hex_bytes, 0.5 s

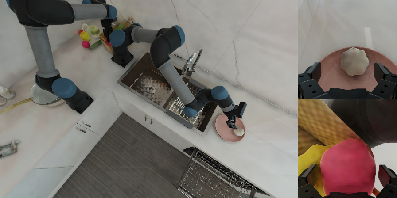R -314 830 911, 13 85 -51, -12 -50 -86, 85. L 560 849 223, 63 65 -43, -56 0 -83, 76. Camera 947, 0 91 41, 100 0 0

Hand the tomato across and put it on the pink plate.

8067FC7F18008017E8A387FE7FD80E8008008001A4
